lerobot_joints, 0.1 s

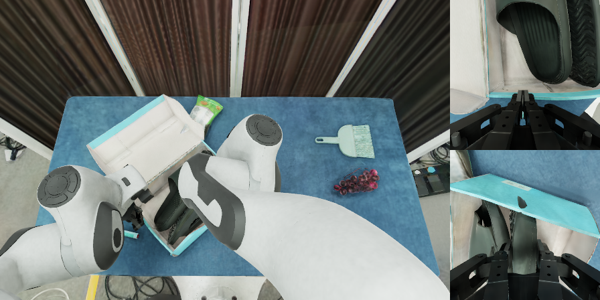R joints 28 16 1 -132 32 150 -17, 465 41 108, -3 29 -96, -45 -86 -24, 29. L joints 25 -14 -29 -166 -23 154 17, 354 244 120, 5 -5 -100, -70 -71 0, 1. Camera 256 -8 868, 36 4 -93, 9 -100 -1
{"right_j1.pos": 28.2, "right_j2.pos": 15.7, "right_j3.pos": 0.8, "right_j4.pos": -131.8, "right_j5.pos": 32.1, "right_j6.pos": 150.1, "right_j7.pos": -16.8, "right_grip.pos": 34, "left_j1.pos": 24.8, "left_j2.pos": -14.3, "left_j3.pos": -29.2, "left_j4.pos": -165.6, "left_j5.pos": -23.1, "left_j6.pos": 154.2, "left_j7.pos": 16.7, "left_grip.pos": 2}

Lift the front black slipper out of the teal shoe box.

{"right_j1.pos": 28.3, "right_j2.pos": 7.4, "right_j3.pos": -1.3, "right_j4.pos": -130.6, "right_j5.pos": 27.6, "right_j6.pos": 140.0, "right_j7.pos": -10.8, "right_grip.pos": 0, "left_j1.pos": 24.9, "left_j2.pos": -14.3, "left_j3.pos": -29.5, "left_j4.pos": -166.4, "left_j5.pos": -23.1, "left_j6.pos": 155.2, "left_j7.pos": 16.6, "left_grip.pos": 0}
